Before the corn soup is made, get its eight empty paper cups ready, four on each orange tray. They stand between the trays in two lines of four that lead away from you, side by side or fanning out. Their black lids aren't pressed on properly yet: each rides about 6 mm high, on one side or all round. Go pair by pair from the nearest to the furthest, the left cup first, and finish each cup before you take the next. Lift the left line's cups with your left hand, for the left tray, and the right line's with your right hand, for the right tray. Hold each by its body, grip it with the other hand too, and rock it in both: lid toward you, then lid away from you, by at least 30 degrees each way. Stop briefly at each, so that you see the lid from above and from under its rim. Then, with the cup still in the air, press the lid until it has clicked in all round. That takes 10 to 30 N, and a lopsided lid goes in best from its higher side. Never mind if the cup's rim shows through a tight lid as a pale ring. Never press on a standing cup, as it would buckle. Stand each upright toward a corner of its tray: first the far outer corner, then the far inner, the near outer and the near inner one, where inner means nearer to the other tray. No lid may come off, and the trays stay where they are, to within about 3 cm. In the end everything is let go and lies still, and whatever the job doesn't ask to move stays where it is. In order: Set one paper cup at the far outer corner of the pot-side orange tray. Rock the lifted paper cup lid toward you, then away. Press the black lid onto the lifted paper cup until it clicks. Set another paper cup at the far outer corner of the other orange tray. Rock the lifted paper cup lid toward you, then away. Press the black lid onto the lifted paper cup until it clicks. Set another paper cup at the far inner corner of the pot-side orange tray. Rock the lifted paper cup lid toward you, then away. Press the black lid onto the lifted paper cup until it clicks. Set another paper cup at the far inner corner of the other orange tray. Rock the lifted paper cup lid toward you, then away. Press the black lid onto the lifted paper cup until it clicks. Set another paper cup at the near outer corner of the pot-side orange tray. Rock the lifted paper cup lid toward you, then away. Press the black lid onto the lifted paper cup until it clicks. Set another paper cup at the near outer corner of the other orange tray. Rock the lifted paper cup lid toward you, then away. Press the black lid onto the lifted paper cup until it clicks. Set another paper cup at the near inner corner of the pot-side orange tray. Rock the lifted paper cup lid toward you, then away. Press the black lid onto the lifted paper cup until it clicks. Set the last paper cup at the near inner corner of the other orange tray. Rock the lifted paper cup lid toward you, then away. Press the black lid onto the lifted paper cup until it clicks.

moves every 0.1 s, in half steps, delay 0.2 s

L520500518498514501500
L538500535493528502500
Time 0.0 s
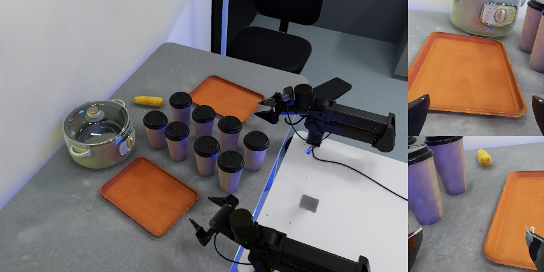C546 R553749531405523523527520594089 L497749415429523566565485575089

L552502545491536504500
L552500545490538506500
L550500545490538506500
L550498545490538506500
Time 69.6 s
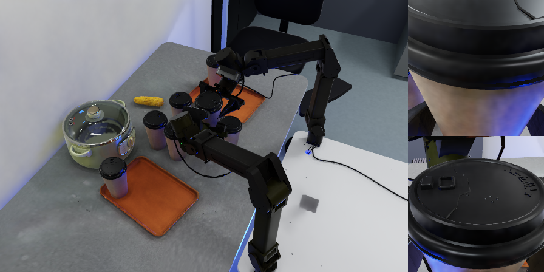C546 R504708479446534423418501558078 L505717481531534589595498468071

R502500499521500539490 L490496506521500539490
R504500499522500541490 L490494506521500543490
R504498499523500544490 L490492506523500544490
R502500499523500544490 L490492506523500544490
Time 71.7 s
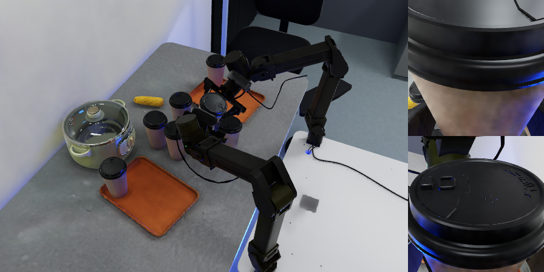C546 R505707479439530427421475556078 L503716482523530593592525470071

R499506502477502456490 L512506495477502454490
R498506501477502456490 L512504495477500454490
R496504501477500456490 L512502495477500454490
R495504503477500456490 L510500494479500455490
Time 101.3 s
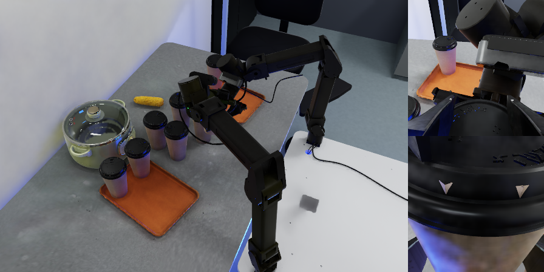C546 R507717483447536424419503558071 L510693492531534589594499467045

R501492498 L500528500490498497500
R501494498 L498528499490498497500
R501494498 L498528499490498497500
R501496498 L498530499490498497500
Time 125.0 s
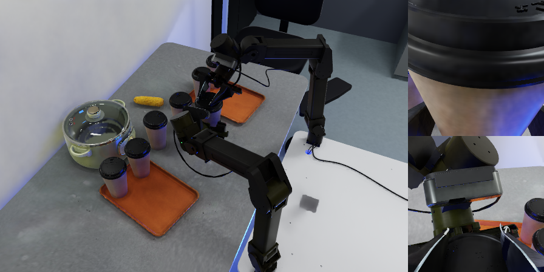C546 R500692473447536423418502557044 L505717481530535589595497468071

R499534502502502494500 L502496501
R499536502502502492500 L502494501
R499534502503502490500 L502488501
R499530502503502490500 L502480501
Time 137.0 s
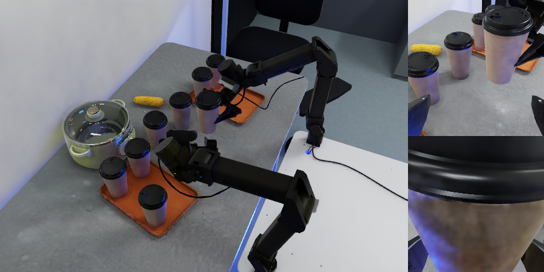C546 R504728494438535429425501566071 L492705452509534594600498491088

R512462464500490500490 L531484546500520500500
R510468472500492500490 L525486536500516500500
R507478483 L515492521500510500500
R506478487499496502490 L512494516500510500500
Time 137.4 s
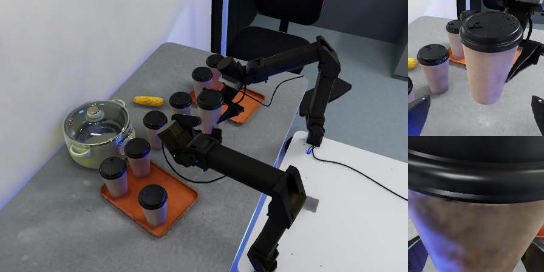C546 R505722488442535426422502562071 L497703461520534592598498479088

R506478487499496502490 L514492516500510500500
R506476485499494504490 L518492517502510501500
R506478487497494503490 L515492514502508501500
R506480487 L513490514502508501500
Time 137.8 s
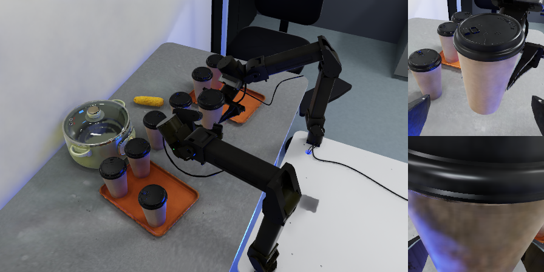C546 R506720486444536425420502560071 L499702465525535590596498474088

R506480485 L511490513502508501500
R508478486498494501490 L513492514501508498500
R507478489 L511494511501508498500
R506484493 L509496506501506498500
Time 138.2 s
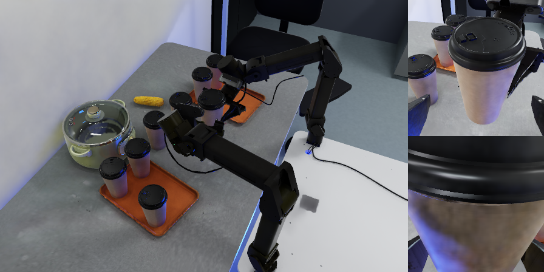C546 R506718484445535424419502559071 L500701467528535590596498471088

R506488493 L508496502
R504488495 L506496500
R503488497 L506494500
R503488497 L506494500
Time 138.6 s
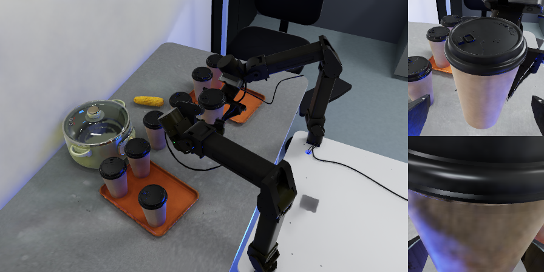C546 R507717483446535424419502559071 L501701468530535589595498469088

R503488497 L504496499
R503490497 L504498499
R503494497
R502496499
hold
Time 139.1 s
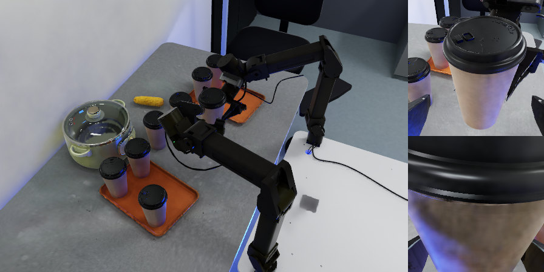C546 R507716483446534423419502558071 L501700468531534589595498468088

hold
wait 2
L510506524
L523516546
L523524560
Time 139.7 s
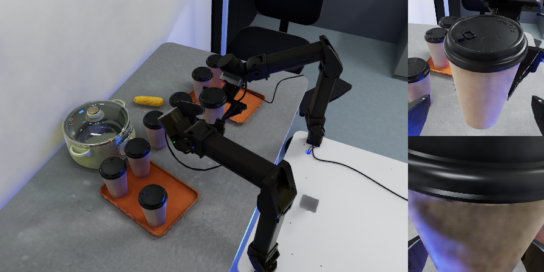C546 R507716483446534423418502558071 L502700469531534589594498467088

L511524557
L503518542
L501514534
L502514530
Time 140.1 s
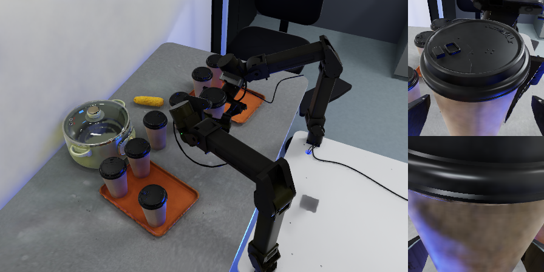C546 R507716483446534423418502558071 L507704478533534588594498466088

L501514527
L499512520
L497510518
L496508514
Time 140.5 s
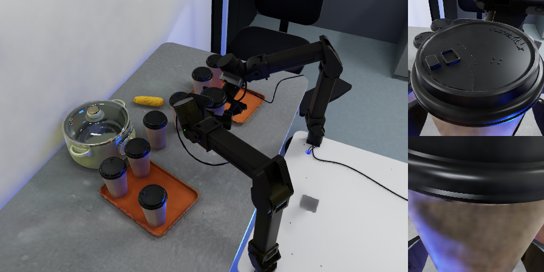C546 R507716483446534423418502558071 L508706483532534588594498467088

L495506509
L495504505499496502460
L493504502499496502460
L498504501500498500460
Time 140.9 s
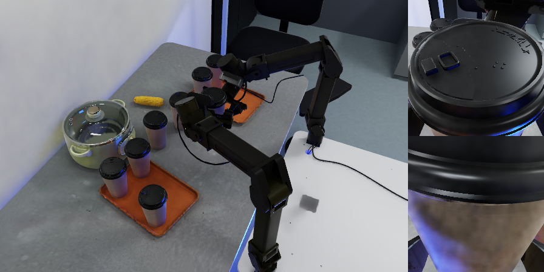C546 R507716483447534423418502557071 L509706485531534589594498467083

L498504501500498500460
L498504501498498499460
R496500501506502510490 L500502500504498509490
R495500503510502517490 L500502500508498517490
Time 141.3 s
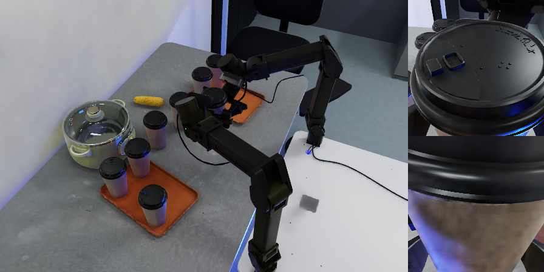C546 R507716483447534423418502557071 L508706485531534589595499468078

R491498504516502531490 L502502499515500529490
R488496505521502539490 L502500499519500538490
R486494506523502544490 L501500498521500543490
R488494507523502546490 L500498500521498543490
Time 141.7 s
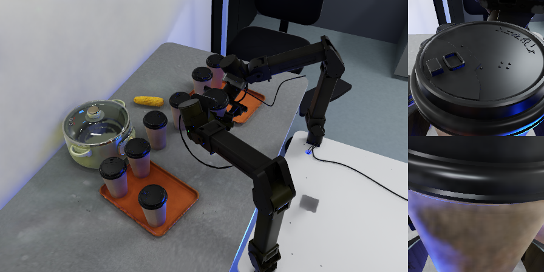C546 R507717483443532425419489557071 L509707485527532591594511468078

R488494507523500546490 L500500500521498543490
R488492505523500544490 L502500501521498543490
R491490504519502538490 L500498500519500536490
R493490504516502531490 L500500500514500531490
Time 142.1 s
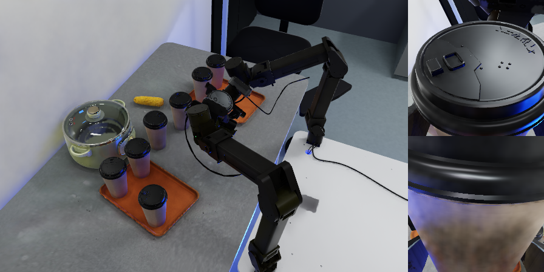C546 R505716484435525429426458553071 L510707484518525595586542472078

R495494503509500519490 L500498500507500519490
R496496499506500510490 L498498499504498509490
hold
hold
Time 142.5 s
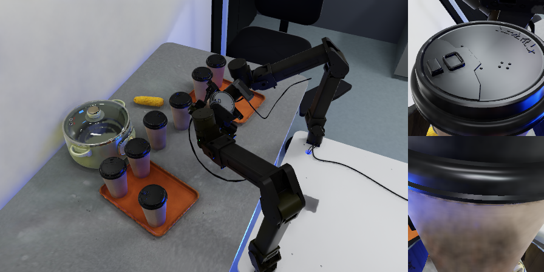C546 R504715484431521430433445550071 L510707484516521596580555475078

hold
hold
R502502499495500488490 L498502501493500488490
R505504497488500476490 L498500501486500474490
R507506496481500464490 L496500501481500462490
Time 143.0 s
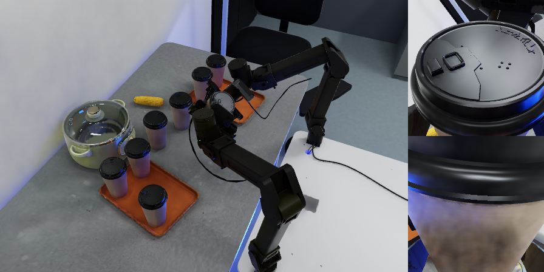C546 R504715484431521431433445550071 L510707484516521596580555475078

R508506494478500459490 L496502501479498457490
R508506494477500456490 L496502501477500454490
R510504494477500456490 L495502503477498454490
R510504494477500456490 L495502503477498454490
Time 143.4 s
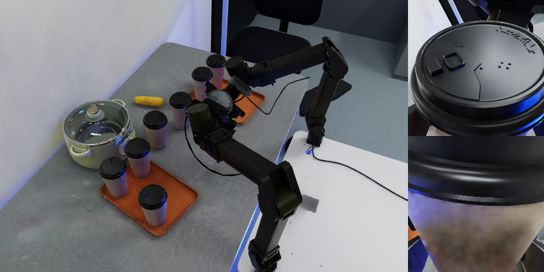C546 R505716484436527428424465555071 L509706485521527594589535470078

R510502494477500456490 L496502501477498454490
R510502494477500456490 L496502501477498454490
R510502494477500456490 L495504503475498454490
R509500496477500456490 L495504503475498454490
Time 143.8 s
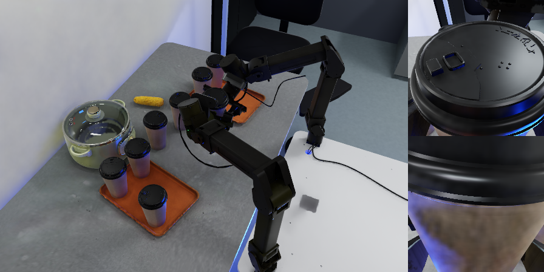C546 R507716483445534424418497558071 L508706485530533589594504467078

R509500496477500456490 L496504501477498454490
R510500494477500456490 L496506501477498454490
R507498496477500456490 L496504501477498454490
R507498496479500457490 L496506501477498456490
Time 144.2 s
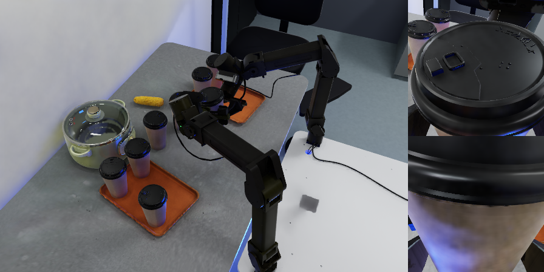C546 R508716482454536419421526556071 L507707486539536585592475469078

R509496496479500457490 L498506501477498456490
R509498498483502464490 L499506502479500463490
R507498498486502469490 L499506502484500469490
R502500499493500481490 L500506500488500482490
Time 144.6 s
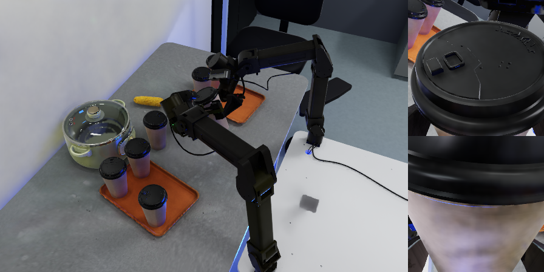C546 R509715482462536415429548552071 L506707486546536581584452473078

R500500500496500491490 L500504500494498490490
hold
L500504500
hold
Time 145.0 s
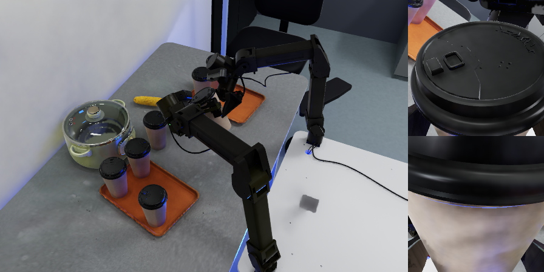C546 R510715481466536413435558549071 L506707486550535579578442476078

hold
hold
hold
R495502503506502514490 L502502501505500512490
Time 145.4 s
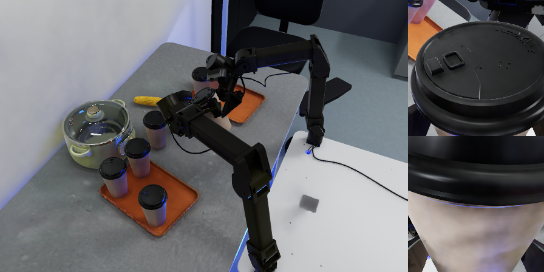C546 R510715481466535413435558549071 L506707486550535579578442476078

R493504504514502526490 L502500499512500526490
R490502506521502539490 L504496499517500538490
R490500508523502544490 L502496501521500543490
R487502509523502544490 L502498501521500543490
